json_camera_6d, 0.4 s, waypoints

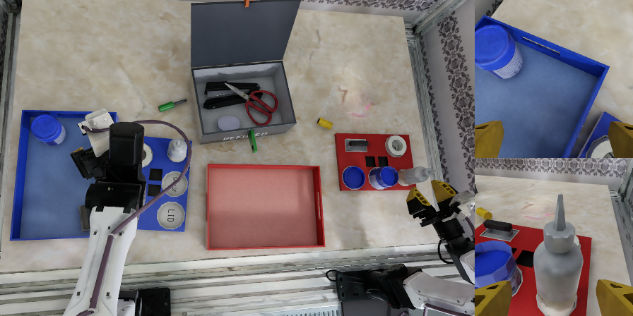R 486 77 891, -33 -88 35, 94 -26 23, 60. L -290 -30 738, -54 -41 74, 82 -44 36, 73. Camera 860, 19 -21 -96
{"right": {"position": [0.486, 0.077, 0.891], "rotation": [0.109, -0.399, -0.910, 0.939, -0.260, 0.226], "gripper": 0.060}, "left": {"position": [-0.290, -0.030, 0.738], "rotation": [-0.179, -0.799, -0.574, 0.821, -0.443, 0.360], "gripper": 0.073}}

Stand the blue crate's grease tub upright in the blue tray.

{"right": {"position": [0.486, 0.077, 0.891], "rotation": [0.109, -0.397, -0.911, 0.938, -0.262, 0.227], "gripper": 0.060}, "left": {"position": [-0.374, -0.030, 0.744], "rotation": [-0.085, -0.583, -0.808, 0.791, -0.532, 0.301], "gripper": 0.074}}
